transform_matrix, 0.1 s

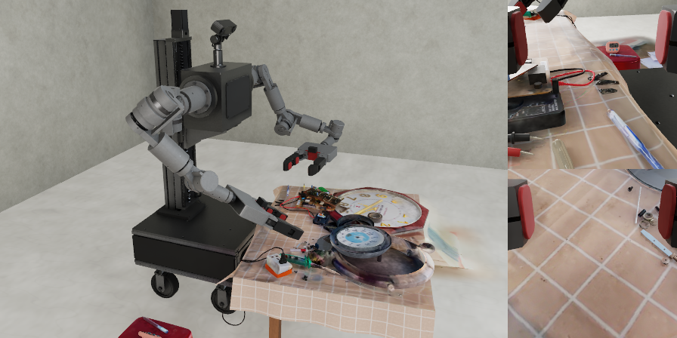R 502 -288 60, 55 63 -56, 72 -69 -7, 106. L 395 162 123, -14 -99 -8, -99 15 -5, 106. Base. Camera 961 -1793 861, -35 87 -34, 93 37 0
right matrix: 0.430 0.719 0.546 0.502 0.361 -0.692 0.626 -0.288 0.827 -0.072 -0.557 0.060; gripper: 0.106
left matrix: -0.058 -0.988 -0.145 0.395 -0.069 0.149 -0.986 0.162 0.996 -0.047 -0.077 0.123; gripper: 0.106
base: 0.000 0.000 0.000

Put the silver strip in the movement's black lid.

right matrix: 0.404 0.715 0.570 0.504 0.340 -0.696 0.632 -0.283 0.849 -0.061 -0.525 0.062
left matrix: -0.059 -0.988 -0.146 0.395 -0.069 0.150 -0.986 0.162 0.996 -0.048 -0.077 0.123
base: 0.000 0.000 0.002
